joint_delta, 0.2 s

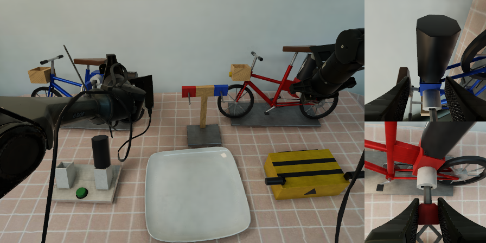R joints -1 116 -95 -5 49 -1, 497 -317 128, 40 -7 -91, 3 -100 9, 24. L joints -23 120 -82 95 47 -21, 553 222 166, 86 42 -29, -34 3 -94, 46. Camera 15 16 541, 70 1 -72, 0 -100 -2

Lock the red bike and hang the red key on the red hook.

R500500500500500500476 L450451555455570502501
